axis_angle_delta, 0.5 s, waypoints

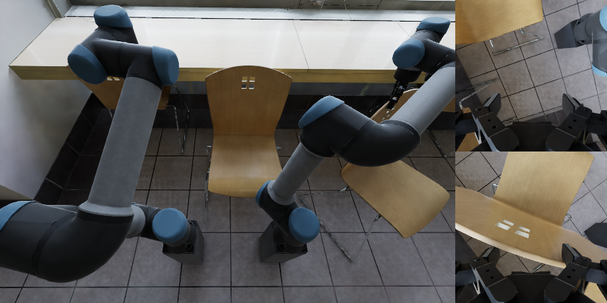R 455 -655 98, -13 -15 -98, -81 59 2, 85. L 340 316 168, 0 0 -100, -94 34 0, 84. Camera -192 48 684, 55 -1 -83, 0 -100 1

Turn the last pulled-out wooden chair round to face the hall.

right position: 0.2 -0.2 0.0; rotation: 0.01 -0.16 -0.99 1.1; gripper: 8.5
left position: 0.0 0.0 0.0; rotation: 0.79 -0.46 -0.40 0.1; gripper: 8.5
